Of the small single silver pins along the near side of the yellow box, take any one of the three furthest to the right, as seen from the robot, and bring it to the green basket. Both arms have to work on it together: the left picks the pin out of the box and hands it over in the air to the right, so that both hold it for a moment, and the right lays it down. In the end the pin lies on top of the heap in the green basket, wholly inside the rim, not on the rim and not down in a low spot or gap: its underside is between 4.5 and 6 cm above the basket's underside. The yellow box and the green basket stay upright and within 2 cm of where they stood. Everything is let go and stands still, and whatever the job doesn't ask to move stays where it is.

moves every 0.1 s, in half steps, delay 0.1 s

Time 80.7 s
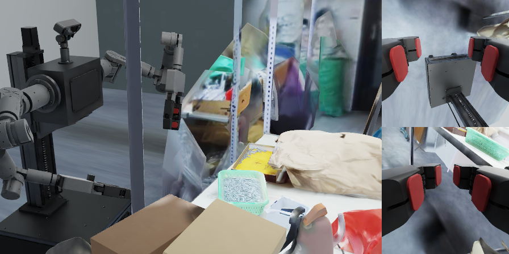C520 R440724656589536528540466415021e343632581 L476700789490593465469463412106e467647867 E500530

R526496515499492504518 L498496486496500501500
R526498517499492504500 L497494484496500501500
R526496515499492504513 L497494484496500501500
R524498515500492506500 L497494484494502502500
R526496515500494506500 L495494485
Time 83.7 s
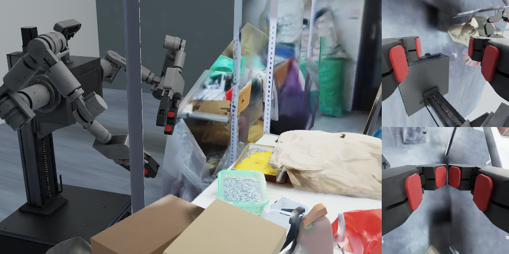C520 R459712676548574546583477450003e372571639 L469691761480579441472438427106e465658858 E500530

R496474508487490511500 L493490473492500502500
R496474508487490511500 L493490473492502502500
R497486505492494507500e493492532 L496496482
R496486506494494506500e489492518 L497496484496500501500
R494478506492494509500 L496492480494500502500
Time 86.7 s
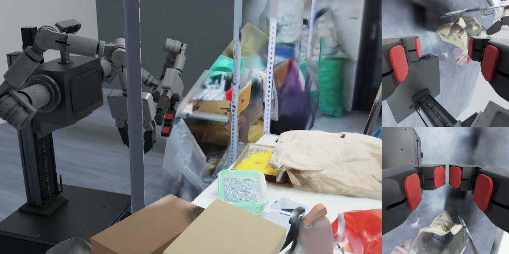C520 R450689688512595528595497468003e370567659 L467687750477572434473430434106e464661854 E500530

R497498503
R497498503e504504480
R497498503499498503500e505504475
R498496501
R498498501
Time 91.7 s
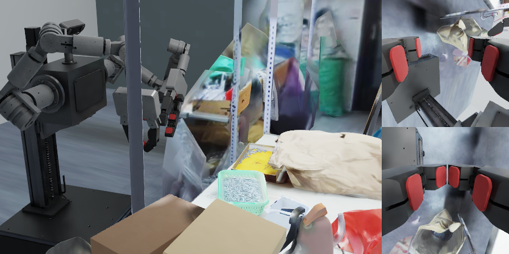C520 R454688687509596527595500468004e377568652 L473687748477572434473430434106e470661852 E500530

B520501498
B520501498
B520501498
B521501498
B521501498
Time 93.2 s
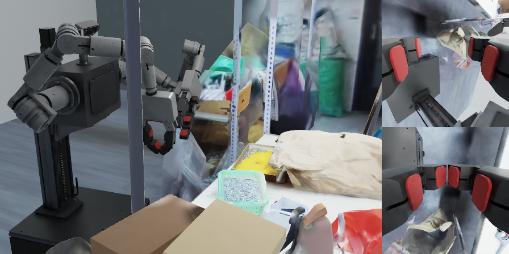C520 R472688680510596527594500467008e394568646 L491687740477572434473430434106e489661845 E500530

B520501498
B520501498
B521501499
B521501499
B521501498
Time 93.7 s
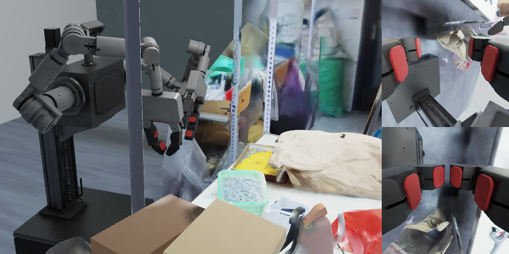C520 R477688678510596527594500467003e399568644 L497687738476572434472430434106e496661842 E500530

B521501498
B520501498
B520501498
B520501498
B520501498
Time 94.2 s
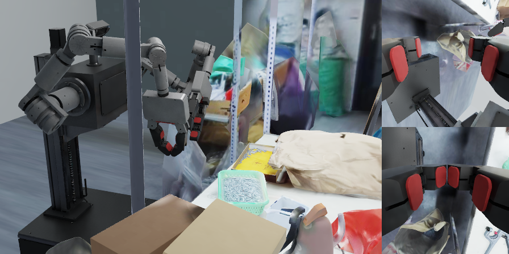C520 R483688676510596527594500467009e405568642 L503687735476572434472430434106e502661840 E500530

B520501498
B520501498
B520501498
B521501498
B521501499
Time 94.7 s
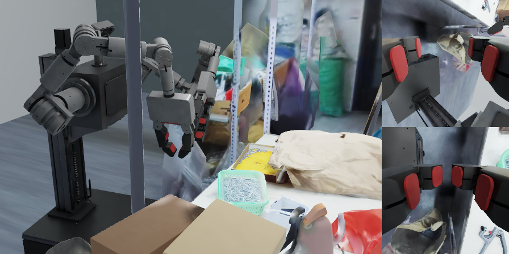C520 R489688673510596527594500466003e411568640 L509687733476572434472430434106e509661837 E500530

B521501499
B520501498
B520500498
B520500498
B520500498
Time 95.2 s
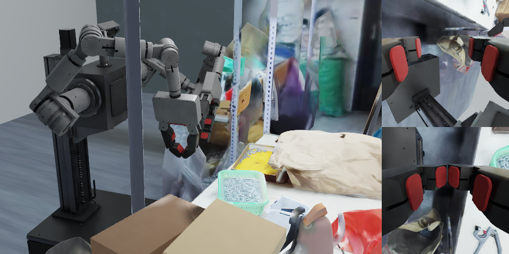C520 R495688671510596527594500466003e417568637 L515687731476572435472430434106e515661835 E500530

B520500498
B521500498
B521500498
B521500498
B521500498
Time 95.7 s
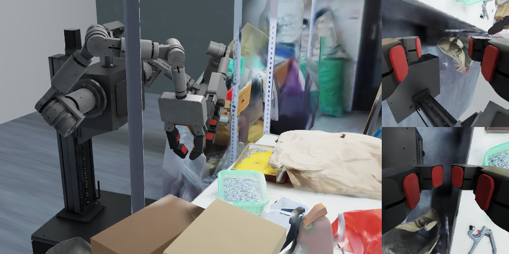C520 R501688668510596526594500466003e422568635 L521687728475572435471430434106e521661833 E500530

B520500498
B520500498
B520500499
B520500498
B520500498
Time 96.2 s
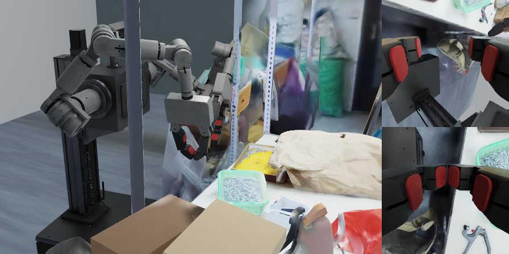C520 R506688666510596526594500465003e428568633 L527687726475572435471430434106e528661830 E500530

B520499498
B520499498
B521499498
B521499498
B521499498
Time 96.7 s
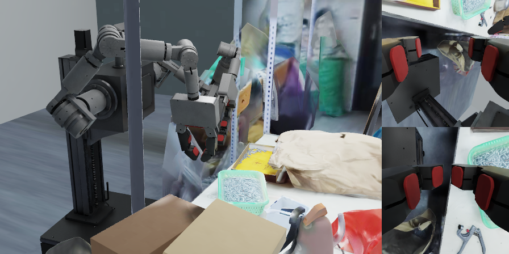C520 R512688664510596526594500465003e433568631 L533687723475572435471430435106e534661828 E500530

B521499499
B520499498
B520499498
B520498498
B520498498
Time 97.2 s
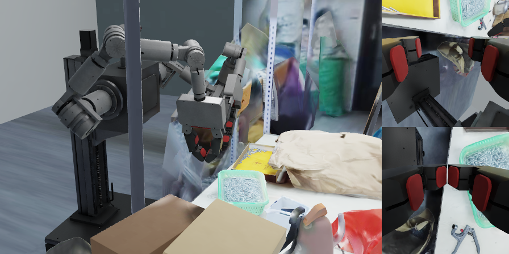C520 R518688661510596526593500465009e439568629 L539687721475572435471430435106e541661825 E500530

B521498498
B521499498
B521499498
B521499498
B520499498
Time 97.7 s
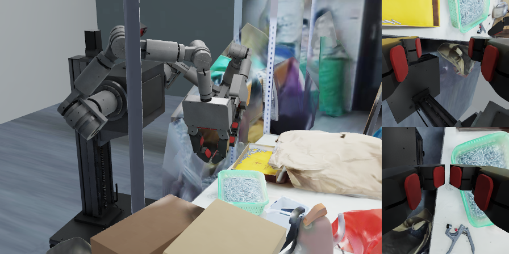C520 R524688659510596526593500464003e445568627 L545687718474572435470430435106e547661822 E500530

B520498499
B520498498
B520498498
B521499498
B521499498
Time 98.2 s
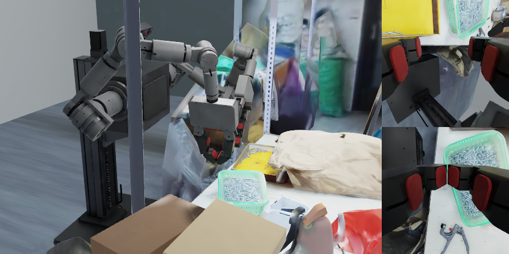C520 R529688656511596526593500464006e450568625 L550687716474572435470430435106e552661820 E500530

B521499498
B521499498
B520498498
B520498498
B520498498
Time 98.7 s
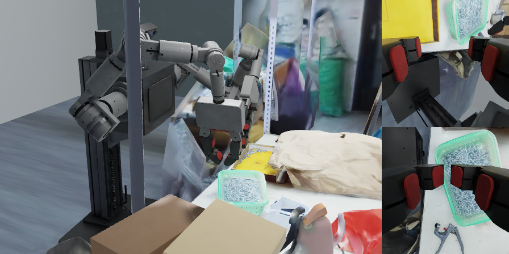C520 R535688653511596526593500463003e456568622 L556687713474572435470430435106e560661817 E500530

B520499498
B521499499
B521499499
B521499498
B521498498
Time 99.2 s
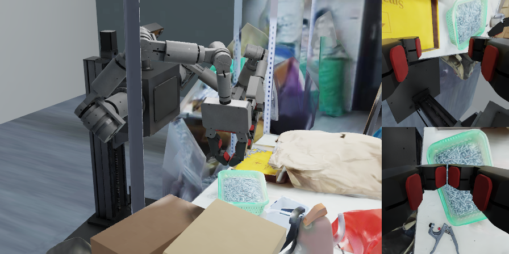C520 R541688651511596526593500463003e461568620 L562687710474572435470430435106e566661814 E500530

B520498498
B520498498
B515498499
B510499499
B506499499
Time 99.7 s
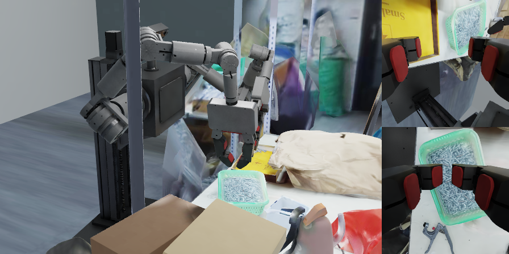C520 R546688648511596526593500463003e466568618 L568687708473572435470430435106e571661812 E500530

hold
hold
hold
hold
hold
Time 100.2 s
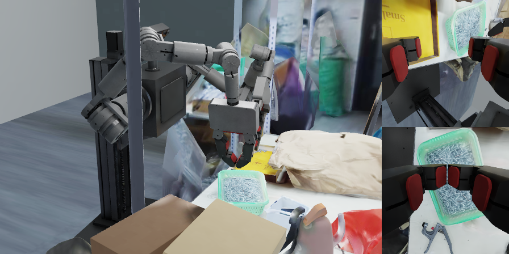C520 R546688648511596526593500463004e467568617 L568687707473572435469430435106e572661812 E500530

hold
hold
hold
hold
hold
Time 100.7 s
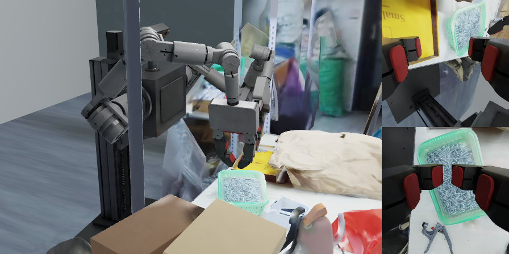C520 R546688648511596526593500463003e467568617 L568687707473572435469430435106e572661812 E500530

hold
hold
hold
hold
hold
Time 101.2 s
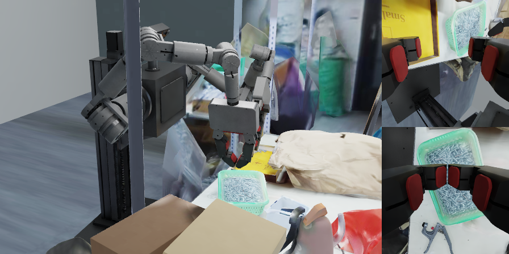C520 R546688648511596526593500463006e467568617 L568687707473572435469430435106e572661812 E500530

hold
hold
hold
hold
hold
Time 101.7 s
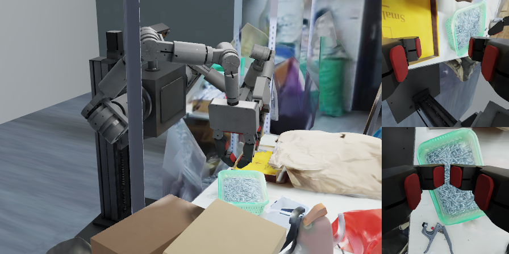C520 R546688648511596526593500463003e467568617 L568687707473572435469430435106e572661812 E500530

hold
hold
hold
hold
hold
